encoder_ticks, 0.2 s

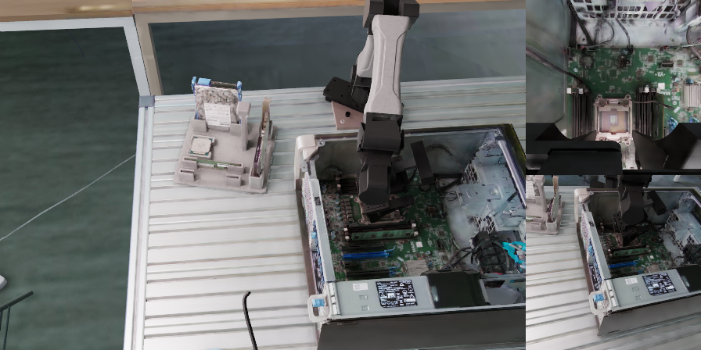R joints 24 110 75 -58 -20 -102, 302 151 42, -19 28 -94, 82 57 0, 68. Camera 1035 308 1119, -51 -30 -80, -50 86 0
2320,3299,2896,1384,1826,892,68

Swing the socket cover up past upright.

2320,3298,2898,1381,1826,892,60
